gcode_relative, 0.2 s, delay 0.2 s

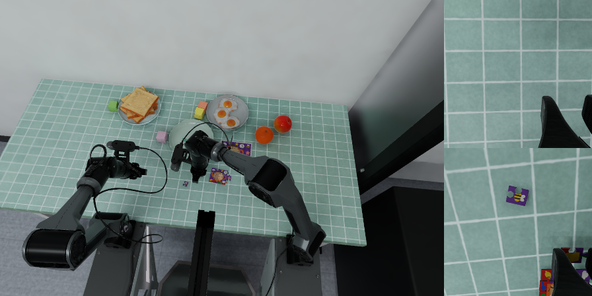R 235 62 41, 0 0 -100, 99 -10 0, 23. L 194 300 81, 34 0 -94, -1 -100 0, 28. Camera -153 -37 979, 46 3 -89, 9 -100 2

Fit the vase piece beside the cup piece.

T1 G91 G1 X-1.7 Y-25.1 Z0.0 A-0.4 B-0.1 C-0.4 S21.5
T2 G91 G1 X0.0 Y0.0 Z0.0 A0.0 B0.0 C0.0 S28.2
